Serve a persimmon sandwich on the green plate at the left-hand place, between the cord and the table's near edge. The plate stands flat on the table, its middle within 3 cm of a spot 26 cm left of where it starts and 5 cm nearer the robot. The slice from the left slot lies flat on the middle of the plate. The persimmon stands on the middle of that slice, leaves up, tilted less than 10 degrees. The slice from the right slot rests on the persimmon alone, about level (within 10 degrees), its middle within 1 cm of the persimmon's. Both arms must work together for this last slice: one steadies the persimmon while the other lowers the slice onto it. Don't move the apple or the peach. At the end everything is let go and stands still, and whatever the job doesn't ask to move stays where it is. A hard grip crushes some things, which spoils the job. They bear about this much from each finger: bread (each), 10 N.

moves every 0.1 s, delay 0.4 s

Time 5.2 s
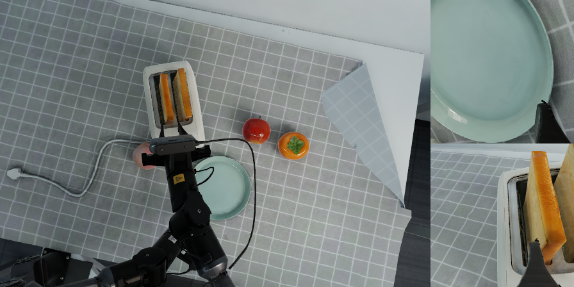C584 R474671277477552583597520514032 L483714221529590534441545433023

hold
hold
R500507505501499500500 L503505503
R499513510 L505510505
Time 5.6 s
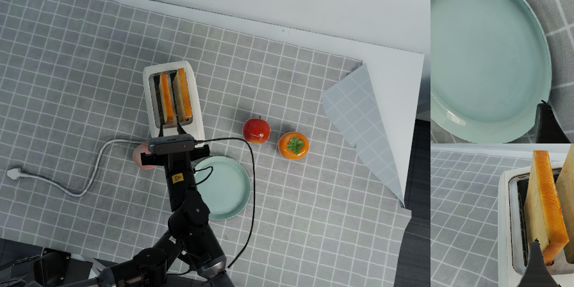C584 R473671277477552582597519515032 L484714220529590534440544433023

R496520520 L507516508
R494525527 L510518510
R496521528 L511517510
R497515524 L510515511
R499507517 L508512510
R500502512 L507510510
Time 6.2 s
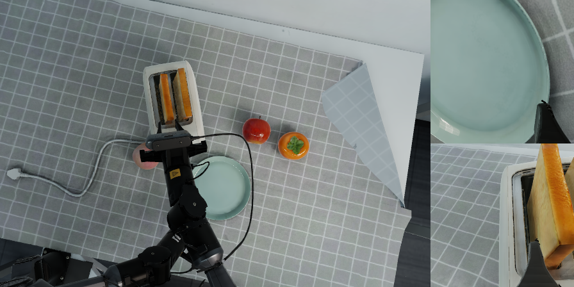C584 R471676281477552582597518516032 L485718221527590533439543433023

R502499507 L506507508
R502497504 L506505507
R503497503 L505503506
R503497503 L503503505
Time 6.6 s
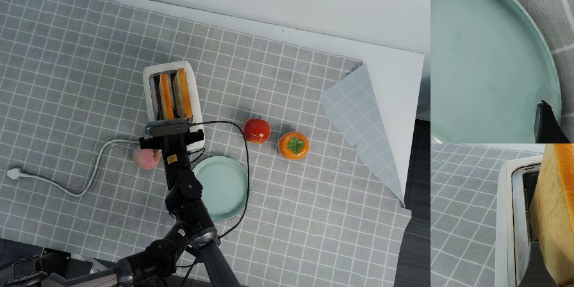C584 R469683287477553582597518516032 L487724223527591533439542433023

R503497503 L501502505
R503497503 L501503504
R502498502501501501478 L500503504501500500477
R501498501501501501478 L500503504501500500477
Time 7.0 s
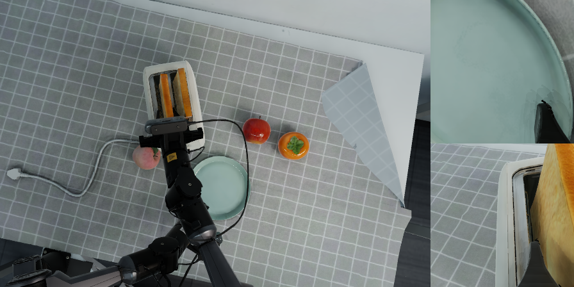C584 R469683288477552582597518516032 L488725224528590533440543433023

R500499500500500500490 L500501503500500500491
L498503501500500501495
L498503500500500501495
L498502500500500501495
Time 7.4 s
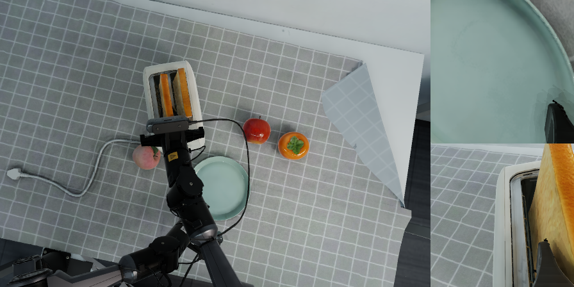C584 R470682289477551583597518516016 L489725224529590534440544433007

L498502500
L498502500
R501495500 L498499500
R502490500 L498496500
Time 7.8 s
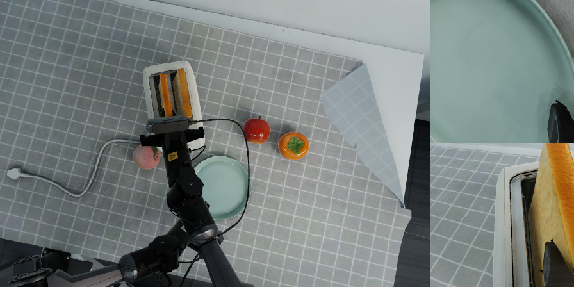C584 R470682289477551583597518516012 L489725225529589534440545433005

R505481500 L498492498
R507474500 L499487496
R509466500 L500483493
R509465499 L500481491
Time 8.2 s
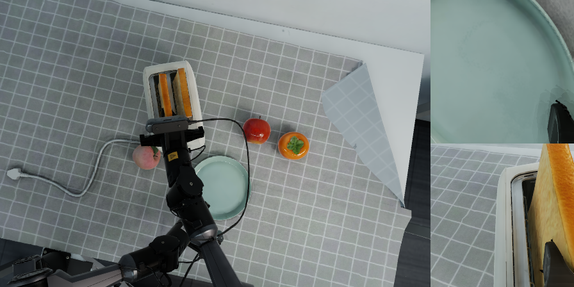C584 R469682289476551582597518517012 L489725225529589534440545433005

R508468498 L502480490
R506476498 L504481490
R505481498 L505483493
R505484498 L506485495500500497495
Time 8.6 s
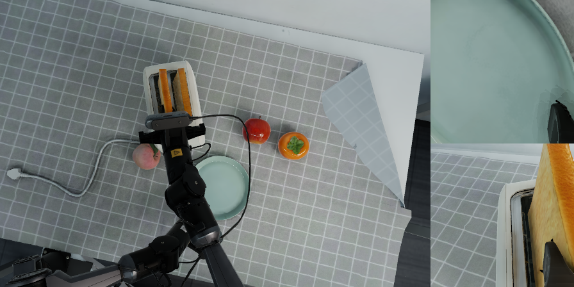C584 R471675289476552582597519516012 L488724225528590534439544434005

R504485498 L506486496500500497495
R504485498 L506486497500500497495
R503486498 L506486497500500496495
R504486498 L506487497500500496495
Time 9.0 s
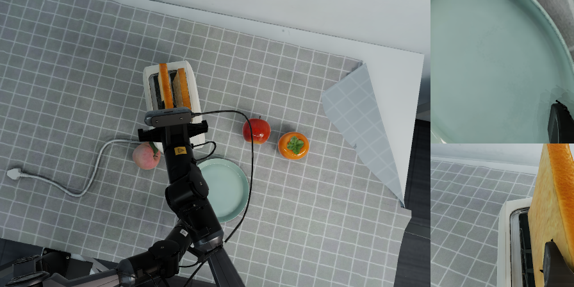C584 R472667290476552582597519516012 L487722223525591534439542433005

R504486498 L506488498500500497495
R503488498 L505491498
R503491498 L503495499
R502494498 L501498500
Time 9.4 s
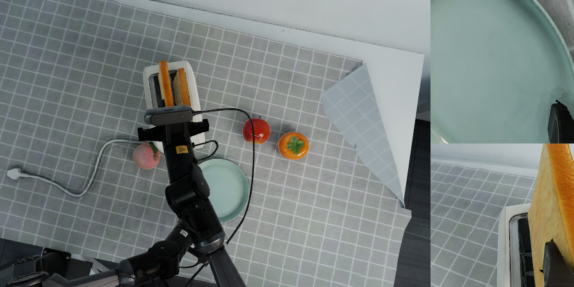C584 R473664290476552582597519516012 L487721222526591534439542433005

R502495498
R502495498
R502495499
R501496499
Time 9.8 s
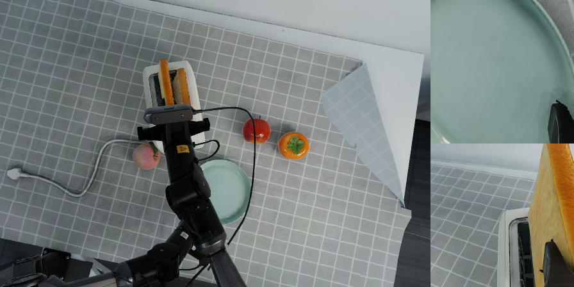C584 R473662290476552582597518516012 L489719222527590534440543433005

R501497499
hold
hold
hold
hold
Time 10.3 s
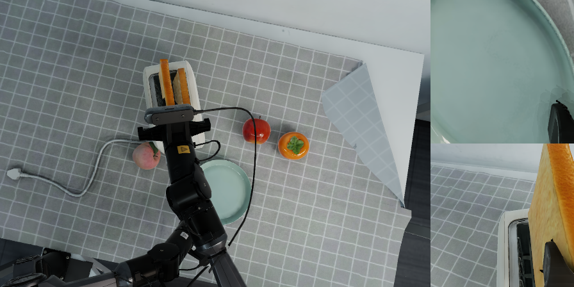C584 R474661289476552582597519516012 L489719222527590534440543433005

hold
L489500497500497500496
L478500493500495499496
L466501489500491500496
L460502486501490500496
L468502488501491500496
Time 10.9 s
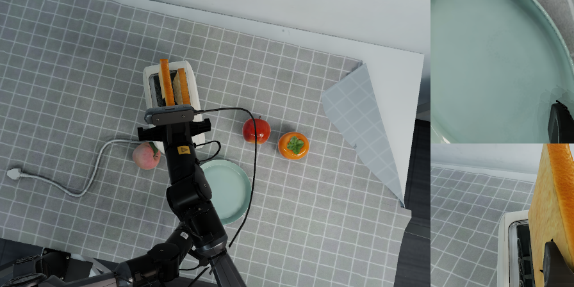C584 R474660289476551582597519516012 L489719222527590534440543433005

L466502489501491500496
L462503489501490500496
L456503487501489501496
L468503492501492501496
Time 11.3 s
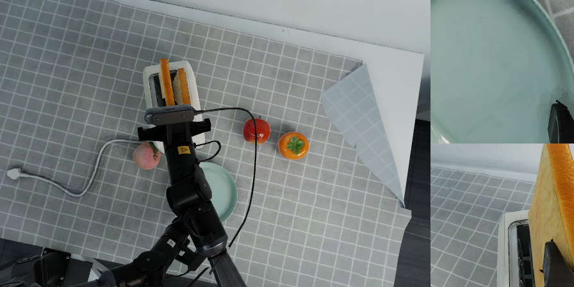C584 R474660289476551582597519516012 L479718218525590536447544427005

L467503492501492501496
L463503491501490501496
L456503489501488502496
L467503493501491502496
